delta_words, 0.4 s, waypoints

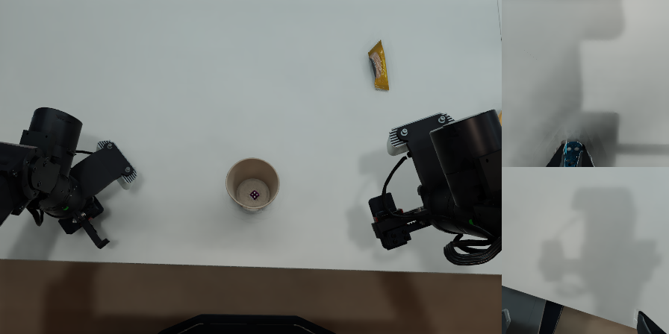R 215 626 111, -7 97 21, 95 -1 32, 86. L -262 773 127, 0 100 -1, 62 -1 -78, 11. Camera 789, 0 97 24, 100 0 0

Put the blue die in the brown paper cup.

R right 0 tipaway 0 open 1 L right 18 up 30 away 2 tipaway 0 close 5
